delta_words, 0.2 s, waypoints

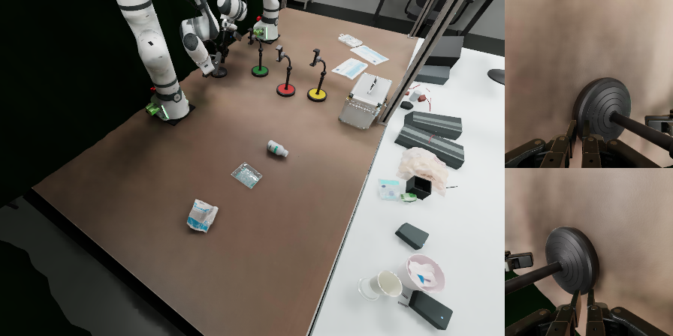R -254 715 1230, 6 78 63, -26 62 -74, 12. L -189 718 1359, -17 82 -55, -23 -58 -78, 11. Camera 765, 1 82 57, 100 -1 0

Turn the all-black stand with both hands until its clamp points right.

R right 10 down 22 away 8 tipaway 0 close 1 L right 12 down 17 near 14 tipaway 0 close 1
